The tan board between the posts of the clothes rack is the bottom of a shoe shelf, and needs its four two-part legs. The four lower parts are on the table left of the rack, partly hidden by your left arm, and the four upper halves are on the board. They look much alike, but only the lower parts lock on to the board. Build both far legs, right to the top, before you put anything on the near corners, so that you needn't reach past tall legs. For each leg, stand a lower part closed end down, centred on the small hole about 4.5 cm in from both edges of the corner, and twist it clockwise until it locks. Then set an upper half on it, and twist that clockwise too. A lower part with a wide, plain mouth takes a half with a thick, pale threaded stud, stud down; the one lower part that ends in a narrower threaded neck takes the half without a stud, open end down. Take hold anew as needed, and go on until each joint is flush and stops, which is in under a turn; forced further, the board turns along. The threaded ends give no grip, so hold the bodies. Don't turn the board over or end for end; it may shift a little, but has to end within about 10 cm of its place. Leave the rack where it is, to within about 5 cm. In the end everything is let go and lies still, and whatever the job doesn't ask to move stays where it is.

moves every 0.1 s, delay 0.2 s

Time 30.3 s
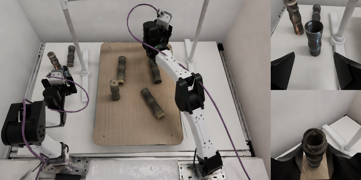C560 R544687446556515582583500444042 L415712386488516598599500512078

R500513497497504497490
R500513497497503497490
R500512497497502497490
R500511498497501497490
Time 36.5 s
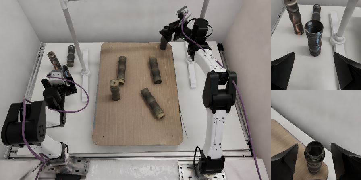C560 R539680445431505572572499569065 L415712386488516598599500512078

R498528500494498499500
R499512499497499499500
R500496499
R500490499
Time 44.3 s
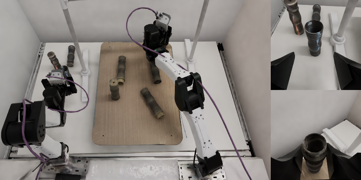C560 R544688447555509583584498445042 L415712386488516598599500512078

R504502491498505500500
R504501491498505500500
R504501491498505500500
R503501492498504500500
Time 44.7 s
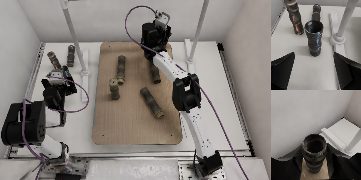C560 R544688448560509580580499440042 L415712386488516598599500512078

R502501493497503499500
R501501494497502499500
R501501496
R500501497
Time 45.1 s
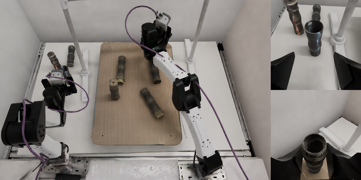C560 R545688446563509577578500437042 L415712386488516598599500512078

hold
hold
hold
R498500501
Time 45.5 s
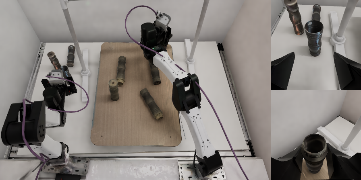C560 R545688445565509576576500435042 L415712386488516598599500512078

R498500501
R498500501
R498500501
R498500501
R498500501
R498500502499498499539
R498500501499498499539
R498498503502498501531
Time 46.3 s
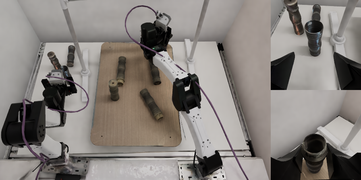C560 R545688445565509576576499435042 L415712386488516598599500512078

R497492505507499504500
R498488506508499505500
R499487506509500505500
R499488505508500505500
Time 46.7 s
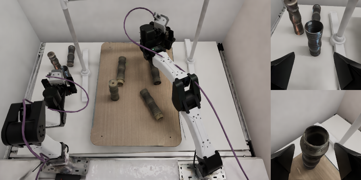C560 R545692444564513576577490437080 L415712386488516598599500512078

R491451485514501508500
R483415464520502511500
R474416448519497511500
R468421441519493511500
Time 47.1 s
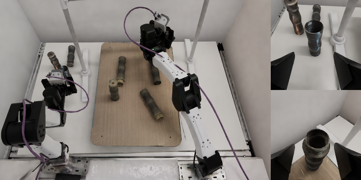C560 R544689444563511577578495437080 L415712386488516598599500512078

R472452438514488507500
R479486442508485503500
R481510442504482499500
R478515441503479497500
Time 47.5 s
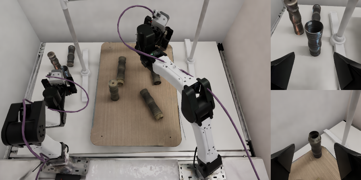C560 R534666424554503584583512446080 L415712386488516598599500512078

R475506438504477498500
R472495435506475499500
R473491435507475500500
R474494436506475500500
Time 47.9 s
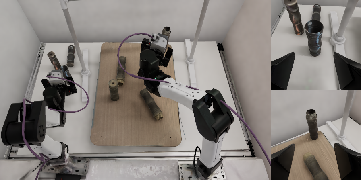C560 R529673404537502593593508463080 L415712386488516598599500512078

R471502437505475499500
R468508438504474497500
R460522441502472494500
R454532443501470491500
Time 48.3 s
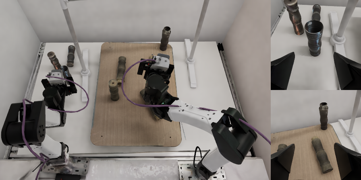C560 R524670384515497599598511485080 L415712386488516598599500512078

R449533447502469492500
R446530450503467493500
R446525460504468496500
R445523469505469497500
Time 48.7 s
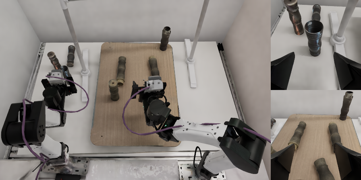C560 R510679363481496598598506519080 L415712386488516598599500512078

R451526479504473497500
R456532484503477495500
R469528489502484495500
R479520492501489496500
